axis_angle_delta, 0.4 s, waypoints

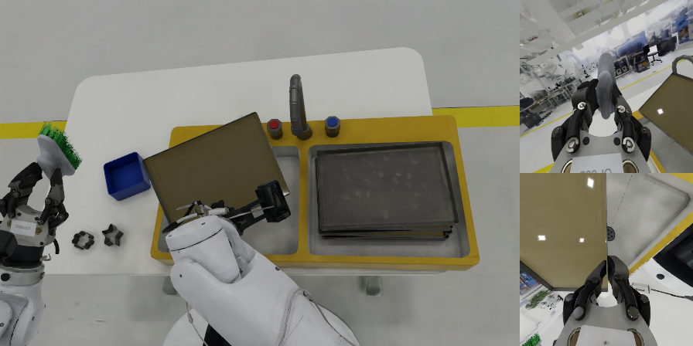R 386 -17 150, 53 9 -84, -78 -33 -53, 2. L 392 229 371, 87 -32 38, -16 -90 -41, 22. Camera 145 -211 867, 42 17 -89, 4 -98 -17

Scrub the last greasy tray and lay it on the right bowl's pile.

right position: -0.1 -6.4 0.1; rotation: 0.06 0.93 -0.35 22.9; gripper: 0.0
left position: -0.1 1.1 0.3; rotation: -0.76 0.61 -0.22 11.8; gripper: 0.0
